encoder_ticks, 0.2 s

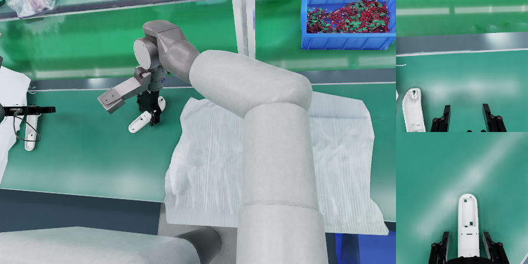R joints 79 0 -109 -51 33 -5 63, 395 123 18, -29 40 -87, 74 67 6, 55. L joints -41 95 59 -110 -108 46 17, 386 439 86, 40 -7 -91, -2 -100 7, 51. Camera 138 -206 697, 28 23 -93, 8 -97 -21
2944,2052,807,1462,2421,1986,2759,55,1577,3134,2724,796,823,2567,2245,51

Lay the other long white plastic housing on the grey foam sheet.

2942,2052,807,1467,2420,1974,2759,14,1577,3134,2724,796,823,2567,2245,52
